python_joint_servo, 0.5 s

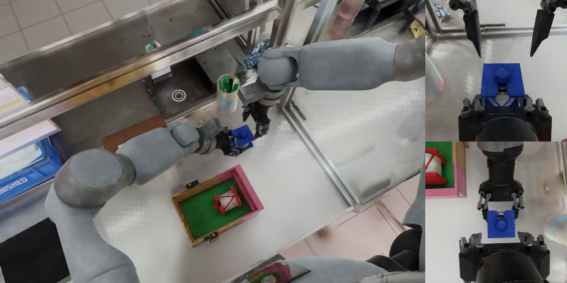R joints 37 48 -100 91 41 -29 -49, 472 -207 101, -1 15 -99, 100 1 -1, 70. L joints 165 84 -75 -65 -83 -2 22, 477 -187 10, 0 -71 -71, -100 0 0, 62. Camera 129 85 988, 37 -17 -91, -42 -91 0
right.servo_j([0.639, 0.844, -1.738, 1.595, 0.722, -0.510, -0.848])
right.gripper.move(0.070)
left.servo_j([2.878, 1.459, -1.308, -1.142, -1.451, -0.038, 0.391])
left.gripper.move(0.062)

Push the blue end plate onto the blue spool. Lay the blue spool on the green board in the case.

right.servo_j([0.720, 0.516, -1.743, 1.954, 0.737, -0.455, -0.782])
right.gripper.move(0.003)
left.servo_j([2.757, 1.409, -1.282, -1.279, -1.334, -0.096, 0.363])
left.gripper.move(0.045)
